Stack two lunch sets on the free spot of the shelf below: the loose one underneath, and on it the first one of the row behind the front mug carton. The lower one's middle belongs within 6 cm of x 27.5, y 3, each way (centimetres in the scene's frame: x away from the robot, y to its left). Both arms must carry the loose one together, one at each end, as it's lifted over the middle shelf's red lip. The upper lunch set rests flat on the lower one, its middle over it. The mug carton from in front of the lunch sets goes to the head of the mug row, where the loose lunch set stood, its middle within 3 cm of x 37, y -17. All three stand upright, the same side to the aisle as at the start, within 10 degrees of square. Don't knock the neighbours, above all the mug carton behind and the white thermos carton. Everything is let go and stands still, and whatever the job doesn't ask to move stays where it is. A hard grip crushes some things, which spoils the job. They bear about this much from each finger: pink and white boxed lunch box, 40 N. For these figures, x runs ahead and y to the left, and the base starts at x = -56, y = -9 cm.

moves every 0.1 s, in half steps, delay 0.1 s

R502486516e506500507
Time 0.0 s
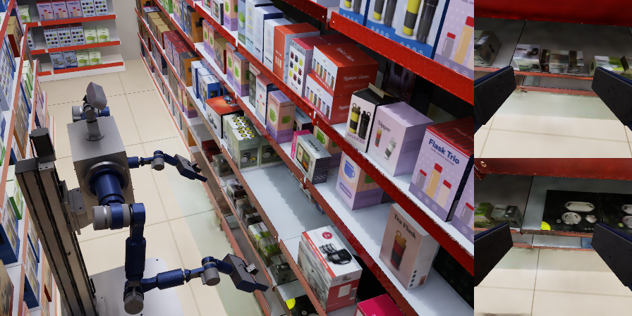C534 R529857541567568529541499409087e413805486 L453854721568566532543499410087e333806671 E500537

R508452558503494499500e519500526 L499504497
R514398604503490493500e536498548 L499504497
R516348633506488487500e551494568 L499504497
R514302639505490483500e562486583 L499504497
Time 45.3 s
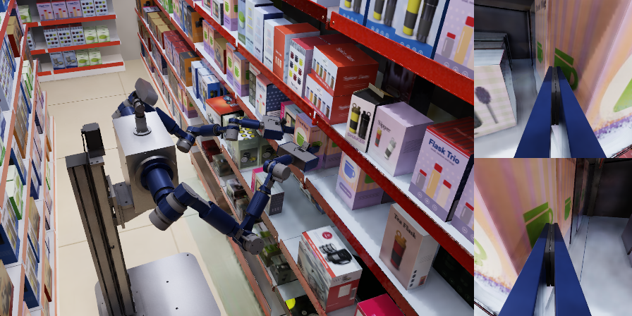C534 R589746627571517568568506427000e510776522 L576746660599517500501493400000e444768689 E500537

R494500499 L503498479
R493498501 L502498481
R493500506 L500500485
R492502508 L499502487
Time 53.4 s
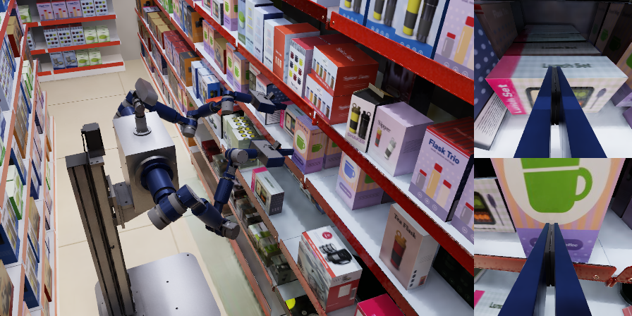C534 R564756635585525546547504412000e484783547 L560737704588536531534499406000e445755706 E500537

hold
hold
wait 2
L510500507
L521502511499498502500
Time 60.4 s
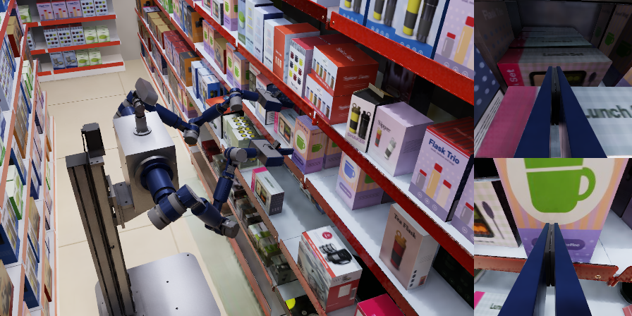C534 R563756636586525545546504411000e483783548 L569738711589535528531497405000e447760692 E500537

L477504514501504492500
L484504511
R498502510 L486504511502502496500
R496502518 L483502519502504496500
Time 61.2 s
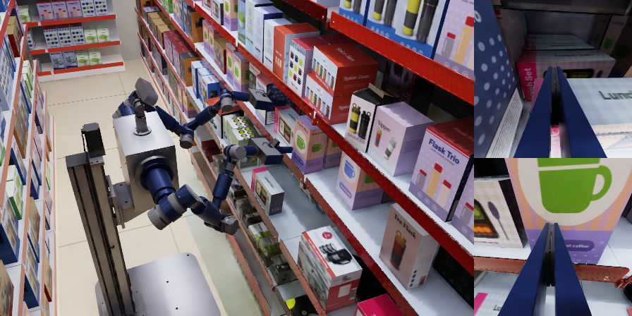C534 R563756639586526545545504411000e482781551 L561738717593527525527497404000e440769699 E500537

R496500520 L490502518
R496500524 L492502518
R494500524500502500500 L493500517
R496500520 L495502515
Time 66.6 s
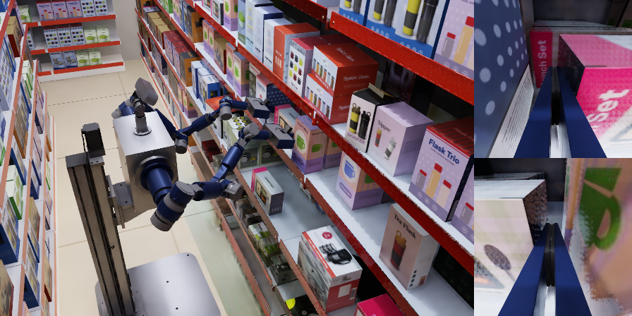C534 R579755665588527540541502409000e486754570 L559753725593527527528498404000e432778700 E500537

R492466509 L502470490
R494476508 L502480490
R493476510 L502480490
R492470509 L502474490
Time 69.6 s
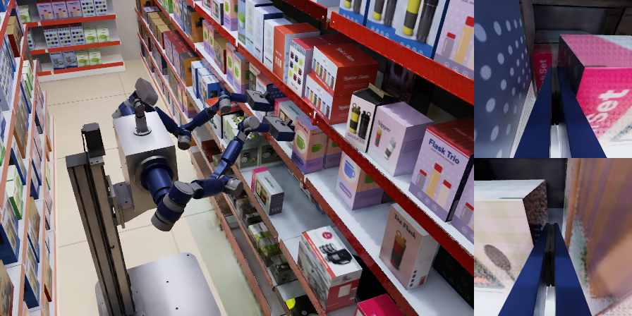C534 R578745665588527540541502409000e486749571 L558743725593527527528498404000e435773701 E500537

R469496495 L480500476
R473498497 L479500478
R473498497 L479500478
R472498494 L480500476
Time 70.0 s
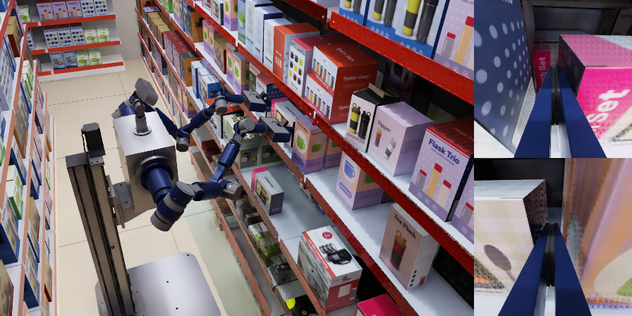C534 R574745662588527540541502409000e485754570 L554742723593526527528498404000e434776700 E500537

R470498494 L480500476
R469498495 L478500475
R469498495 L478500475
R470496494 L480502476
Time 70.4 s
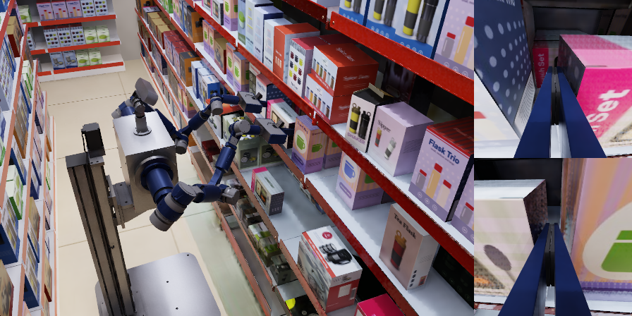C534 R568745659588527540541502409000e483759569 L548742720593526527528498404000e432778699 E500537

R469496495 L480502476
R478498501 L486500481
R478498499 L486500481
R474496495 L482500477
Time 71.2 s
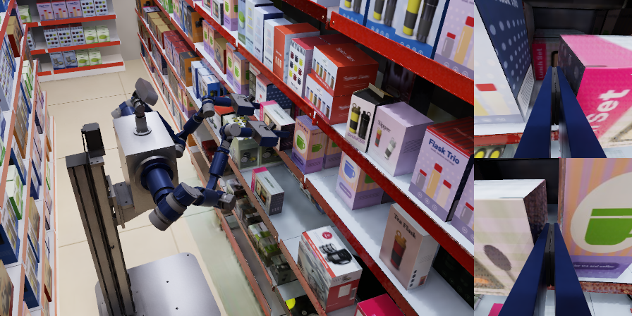C534 R559745654588527539540502409000e479766566 L539742714593526527529498404000e429783697 E500537

R470498494 L480502476
R473498497 L482502477
R473498497 L482502477
R472498494 L480502476
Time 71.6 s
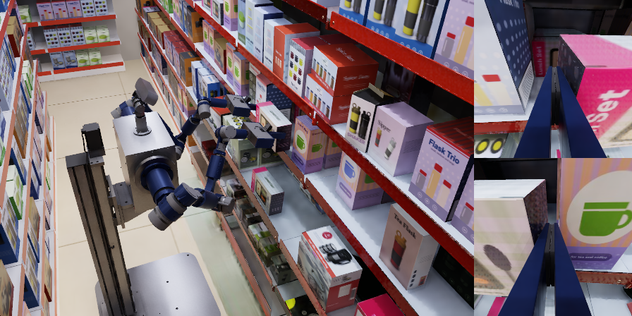C534 R555745651588527540541502409000e478768565 L534742712593526528529498404000e428784695 E500537

R469498495 L480504476
R471500496 L480504476
R472500494502496501500 L478504475
R475498498 L484502478
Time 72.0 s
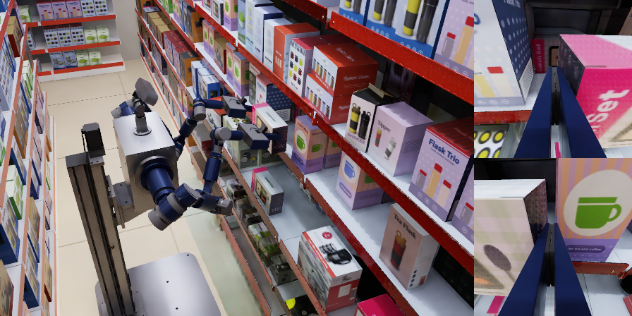C534 R550745648588527540541502409000e476771564 L530743709593526528529498404000e426787693 E500537

R482510501 L492512483
R486520503 L496524485
R486526503 L495528482
R485524504 L494528484498502499500
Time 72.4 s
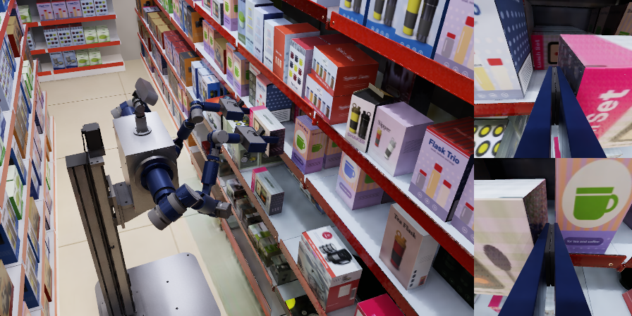C534 R547748646588527540541502409000e475774562 L526746707593526528529498404000e423789692 E500537

R487518505 L497524486
R492520508 L501524487
R494522508 L503526488
R494526508 L503530488
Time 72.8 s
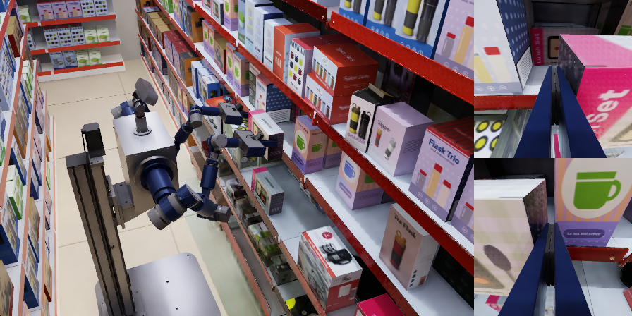C534 R546753645588527540541502409000e474777559 L525751706593526528530498404000e418793690 E500537

R494526508 L503530488
R497526507 L504530491
R496524509 L504530491
R494524508 L505530489
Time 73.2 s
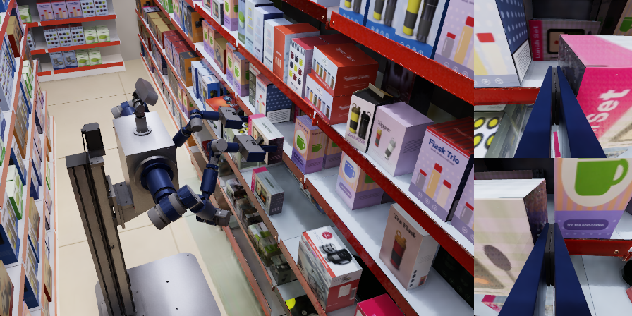C534 R546758645588527540541502409000e473780557 L525756706593525528529498404000e414796689 E500537

R494514508 L502518490
R494514508 L502518490
R494522508 L505524489
R494526508 L505530489
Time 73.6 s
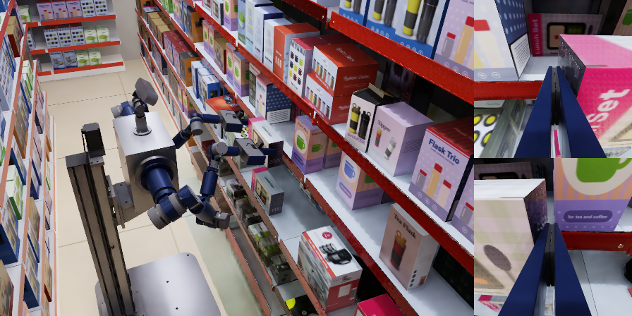C534 R546763645588527540541502409000e473782555 L525760706593525528529498404000e410798689 E500537

R494526508 L504530491
R493524510 L502530490
R496524509 L502530490
R496526509 L504530491
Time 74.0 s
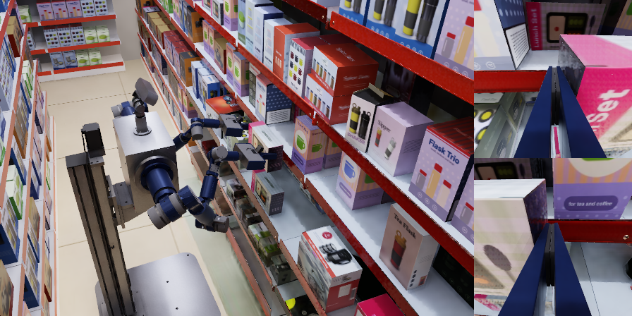C534 R546769645588527540541502409000e473784553 L526766705593526528529498404000e406800688 E500537

R494522508 L504526491
R494522508 L502526490
R493524510 L502528490
R494524508 L504530491
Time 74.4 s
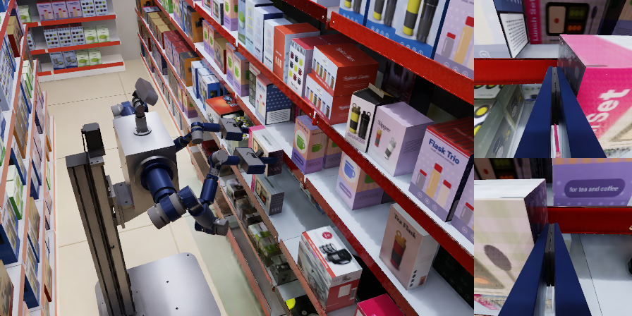C534 R547775645588527540541502409000e472786550 L526773705593526528529498404000e401802686 E500537

R494524508 L504528491
R494526508 L504528491
R496526509 L504528491
R495526511 L502528490
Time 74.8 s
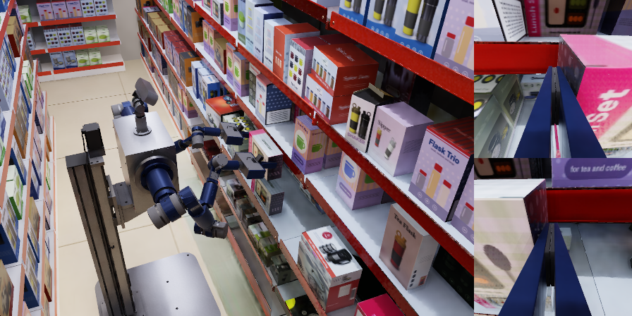C534 R547781645588527540541502409000e472788548 L526779705593526527529499404000e397803685 E500537

R493522510 L502526490
R494522508 L504526491
R494522508 L504528491
R493524510 L503528493
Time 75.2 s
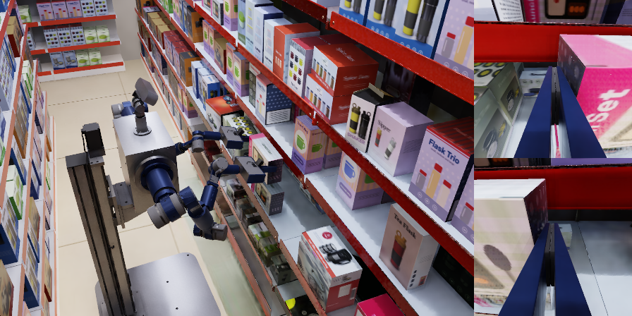C534 R547787644588527540541502409000e471789546 L526785705593526527529498404000e394804684 E500537

R493524510 L501528492
R496524509 L502528490
R496524509 L504528491
R493514510 L504516491
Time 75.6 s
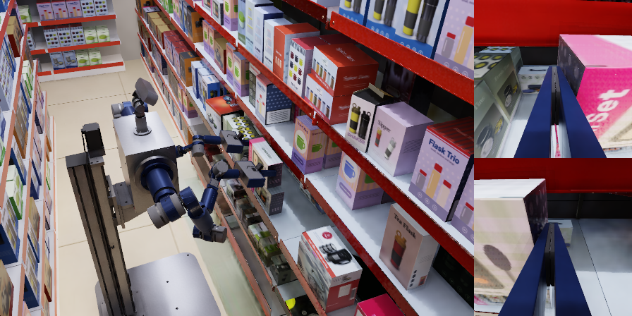C534 R547793644588527540541502409000e471790545 L527791705593526527529498404000e391805682 E500537

R497512512 L505516493
R503516512 L509520495
R503518512 L509522493
R501516513501494498500 L509518493501500498500
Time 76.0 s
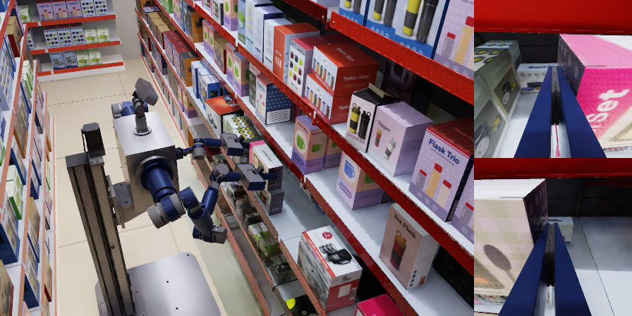C534 R548797645588527540541502409000e471790544 L527795705593526527529498404000e390805681 E500537

R499510513 L507510494
R502506512 L509508495e503500503
R503506514 L511510496e506500507
R504506515 L511510496
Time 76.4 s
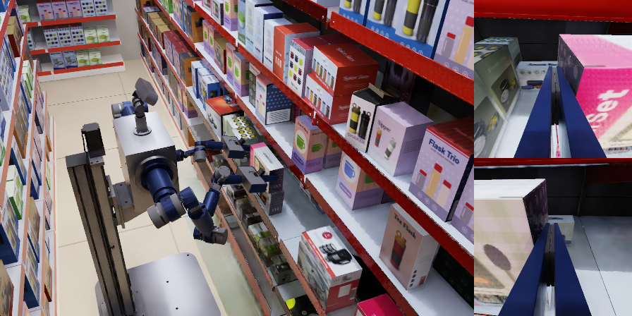C534 R549801645587527541542502409000e471791544 L528799706592526528530498404000e390805680 E500537

R504504515 L511506496
R503502514 L511506496498500499500
R501502513502494501500 L509506495
R501502513 L509504495
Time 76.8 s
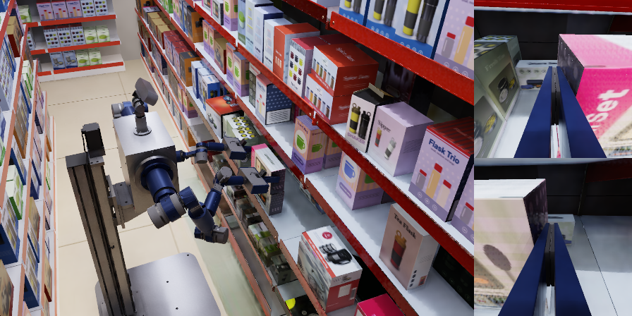C534 R551802646587527541542501409000e472790544 L530801706592526529530498405000e391805680 E500537

R499500513 L508502492
R495500511 L505502493
R495502511 L503504493
R495504511 L503506493
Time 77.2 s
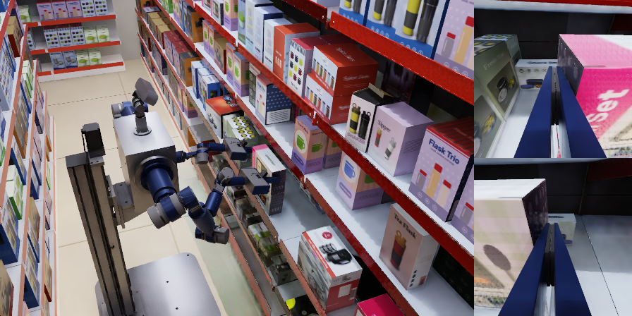C534 R552804646587527542543502410000e473790544 L531802706592526529530498405000e391805679 E500537

R493504510 L503506493
R493504510 L503504493
R493504510 L503506493
R493502510 L503506493
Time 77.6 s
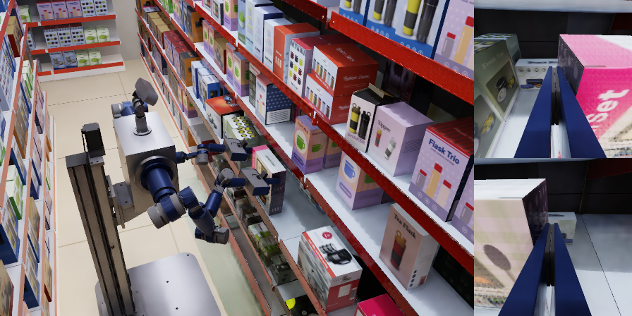C534 R552805646587527542543502410000e473790544 L531803707592526529530498405000e391805679 E500537

R493504510 L503506493
R495506511 L503506493
R495506511 L503508493
R493502510 L501506492
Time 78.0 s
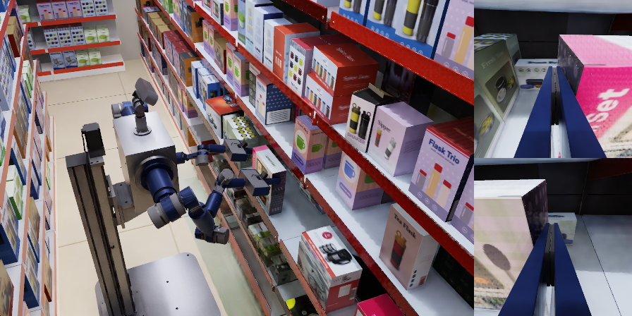C534 R553805647587526542543502410000e473790544 L531803707592525529530498405000e391805678 E500537

R493498510 L501504492
R493498510 L501504492
R492500509 L501502492
R492500509 L501502492
R493500510 L503502493
R493498510 L503502493
R493498510 L502502490
R493498510 L501502492
R492498509 L501502492
R493498510 L501502492
R493500510 L501502492
R493500510 L503502493
R493498510 L503502493
R498496499 L499500502
R503494488 L494500513
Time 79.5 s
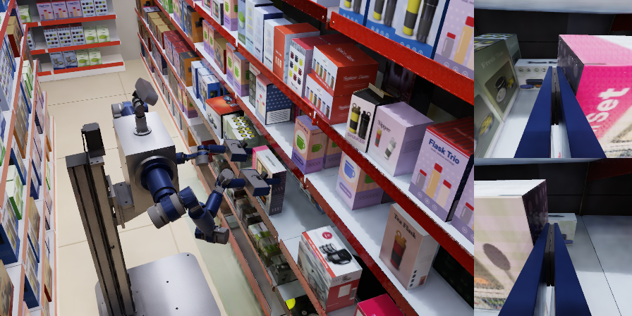C534 R553805647587526542543502410000e473790544 L531804707592525529530498405000e391805678 E500537

R505496483 L494498519
R509494480 L492494523
R510490478 L491490525
R509490480 L493488521
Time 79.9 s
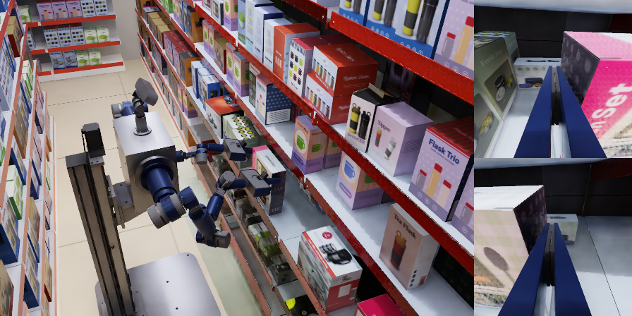C534 R553803645585526546546504411000e474792540 L530804708593526526528496404000e389805683 E500537

R504484486 L493482510
R497476492 L492476503
R495474496 L493474501
R497482497 L496480500
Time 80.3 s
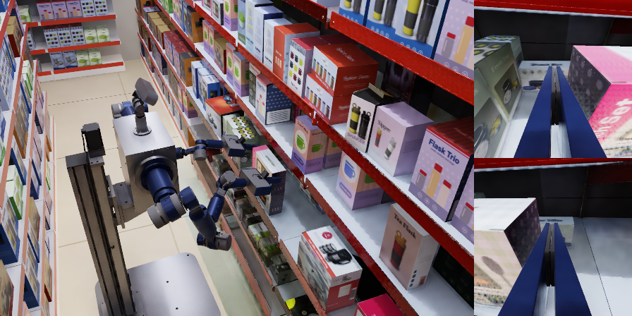C534 R553800642585526545546504411000e475793537 L529799711593526526528496404000e389804686 E500537

R497480497 L496480500
R495476496 L494476499
R495472496 L494474499
R494472498 L494474499
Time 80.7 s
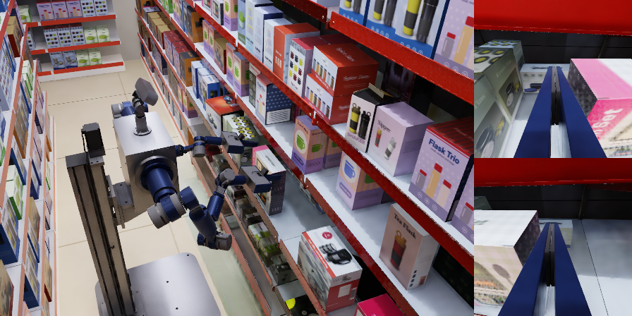C534 R552795641585526545546504411000e476792537 L527794711593526526528496404000e389804688 E500537

R494476498 L496476500
R495476496 L496474500
R495474496 L494472499
R494478498 L494480499
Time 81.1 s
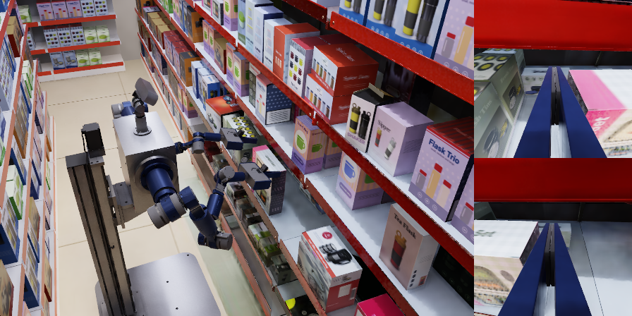C534 R552790640585526545546503411000e476792538 L527790711593526526528496404000e390803690 E500537

R498490499 L498492499
hold
hold
hold
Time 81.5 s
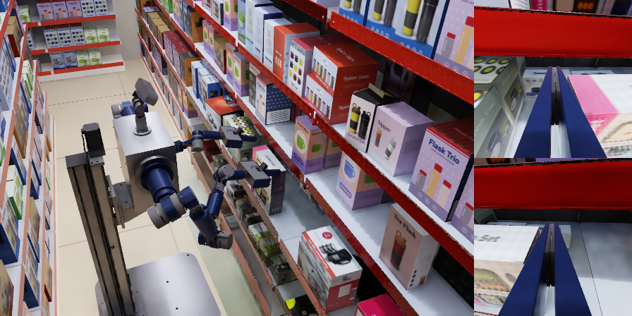C534 R551788640585526545546503411000e476792538 L526787711593525526528496404000e391803691 E500537

R493494497500500500540 L490494498500500500540
R487486494500500500540 L482486496500500500540
R486484492500500500540 L478484495500500500540
R490490493500500500540 L486492496500500500540
R490490493500500500534 L486492496500500500534
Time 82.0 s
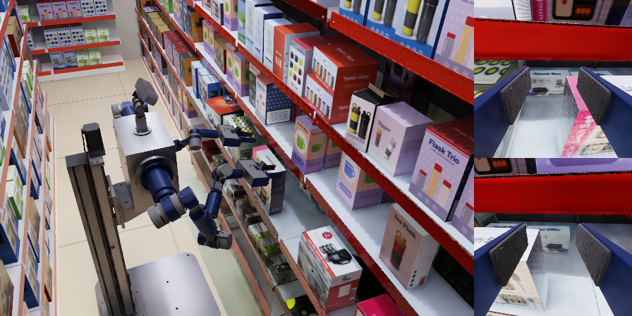C534 R549785639586526545546503411062e476792538 L523784710593525526528496404062e390803691 E500537

R488486493500500500513 L480486496500500500513
R486484492 L478484495
R484484491 L479484493
R484486491 L479486493
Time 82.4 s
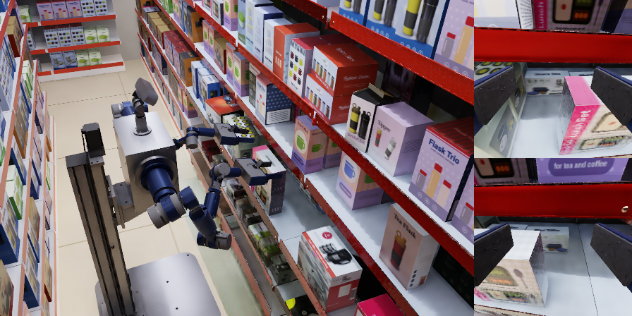C534 R547782637586526545546503411085e475792538 L519781709593525526528496404085e388803691 E500537

R486486492 L478486495
R486484492 L478486495
R488486493 L483488495
R494494498 L492494499
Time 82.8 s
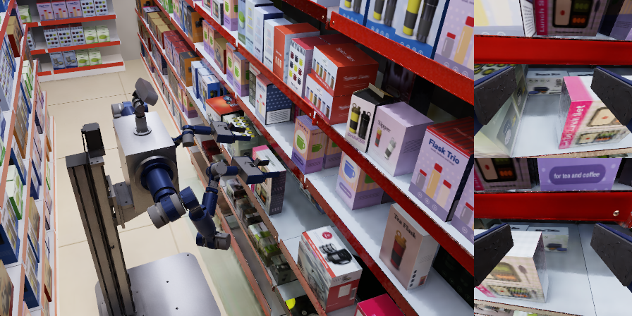C534 R544778635585526545546503411085e474793538 L515778708593525526528496404085e387804691 E500537

hold
hold
hold
hold
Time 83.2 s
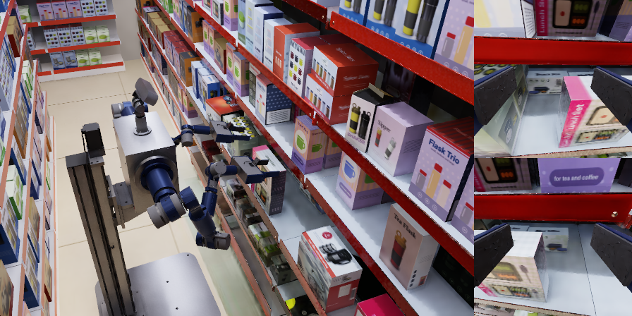C534 R543778635585526545546504411085e474793538 L514777708593525526528496404085e386804691 E500537

hold
hold
hold
hold
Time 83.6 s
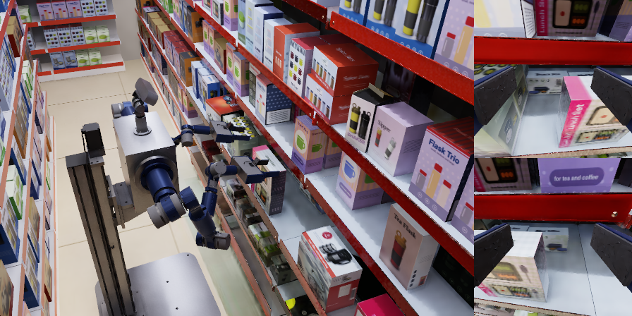C534 R543778635585526545546504411085e474793538 L514777708593525526528496404085e386804691 E500537

hold
hold
hold
hold
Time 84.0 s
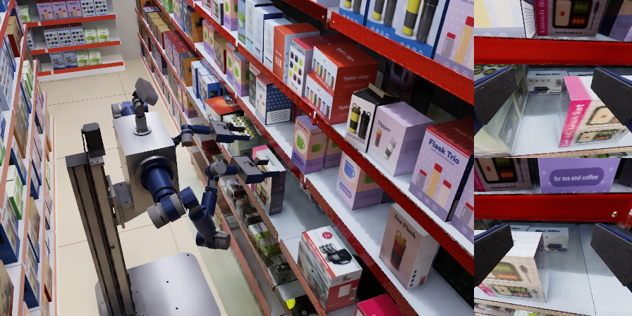C534 R543778635585526545546504411085e474793538 L514777708593525526528496404085e386804691 E500537

hold
hold
hold
hold
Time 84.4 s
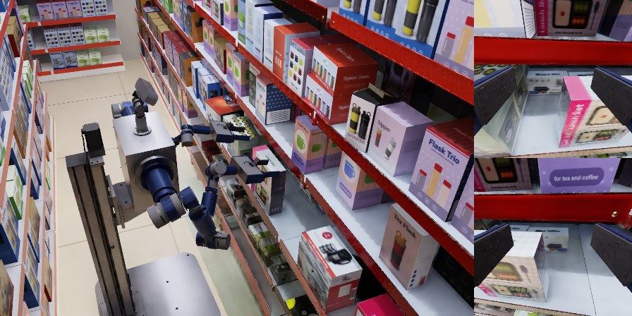C534 R543778635585526545546504411085e474793538 L514777708593525526528496404085e386804691 E500537

done
